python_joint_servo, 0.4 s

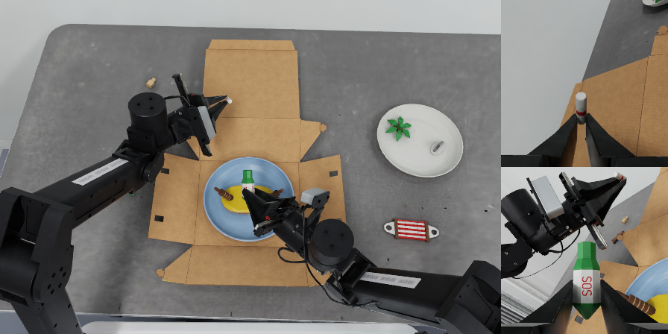R joints 46 89 23 63 -1 46, 290 -5 157, 69 72 -6, 46 -50 -73, 22. L joints -18 110 65 31 27 61, 492 53 166, 67 -71 -23, -56 -28 -78, 7. Camera -1 -2 848, 45 0 -89, 0 -100 0
right.servo_j([0.808, 1.553, 0.409, 1.098, -0.013, 0.809])
right.gripper.move(0.022)
left.servo_j([-0.322, 1.915, 1.141, 0.537, 0.469, 1.058])
left.gripper.move(0.007)

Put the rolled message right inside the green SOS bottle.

right.gripper.move(0.000)
left.servo_j([-0.383, 1.816, 0.966, 0.793, 0.539, 1.660])
left.gripper.move(0.000)
